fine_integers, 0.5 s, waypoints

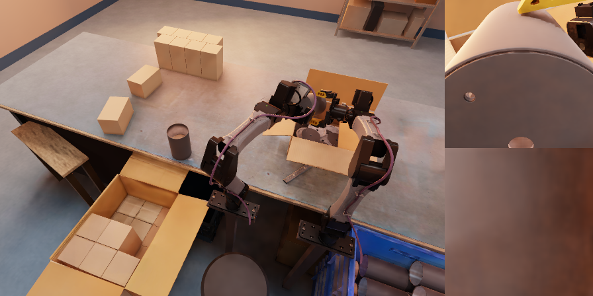R 408 -7 274, 26 94 -21, -49 -6 -87, 93. L 345 49 307, 81 -40 -43, -43 -90 2, 93. Camera -488 50 975, 60 23 -77, 36 -93 0
40774,-657,27441,-16668,6485,1523,9283,34521,4890,30727,24005,-5276,15106,9252

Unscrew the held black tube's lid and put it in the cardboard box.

40627,-573,27497,-16625,6428,1594,5950,34700,4832,30266,24095,-5286,14977,9292
